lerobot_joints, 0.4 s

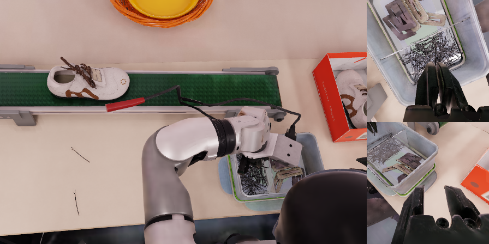R joints 10 -50 -25 11 21 5 74, 228 -284 105, 57 58 -58, 71 -71 -2, 26. L joints -87 20 -85 12 -32 44 -51, 243 -67 78, -12 -30 -94, -93 37 0, 1. Camera -3 195 852, 40 -13 -91, -4 -99 12
{"right_j1.pos": 9.6, "right_j2.pos": -50.4, "right_j3.pos": -25.2, "right_j4.pos": 11.4, "right_j5.pos": 20.9, "right_j6.pos": 5.4, "right_j7.pos": 73.6, "right_grip.pos": 32, "left_j1.pos": -87.3, "left_j2.pos": 19.6, "left_j3.pos": -84.6, "left_j4.pos": 11.9, "left_j5.pos": -31.9, "left_j6.pos": 43.8, "left_j7.pos": -51.3, "left_grip.pos": 1}

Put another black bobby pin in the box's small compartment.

{"right_j1.pos": 9.6, "right_j2.pos": -50.4, "right_j3.pos": -25.2, "right_j4.pos": 11.4, "right_j5.pos": 20.9, "right_j6.pos": 5.4, "right_j7.pos": 73.7, "right_grip.pos": 32, "left_j1.pos": -82.2, "left_j2.pos": 17.5, "left_j3.pos": -83.6, "left_j4.pos": 15.6, "left_j5.pos": -32.8, "left_j6.pos": 46.7, "left_j7.pos": -45.2, "left_grip.pos": 14}
